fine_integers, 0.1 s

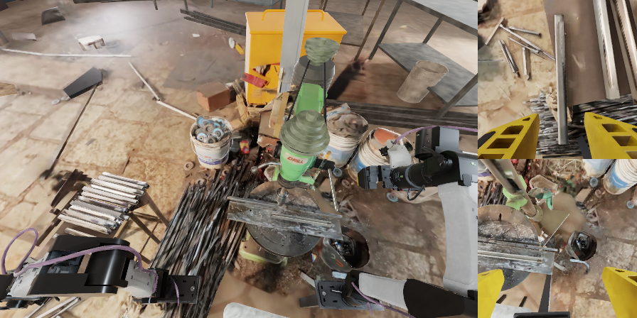R 270 -353 365, 47 -1 -88, 1 -100 1, 94. L 5 658 121, 19 44 -88, 92 -39 1, 42. Camera -67 71 870, 62 1 -78, 3 -100 1
26959,-35343,36511,30393,272,7545,9440,529,65809,12099,-23355,-15550,-6032,4197

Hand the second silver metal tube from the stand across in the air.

26958,-35342,36513,30393,273,7546,9440,344,65139,9798,-23326,-15549,-6012,4183
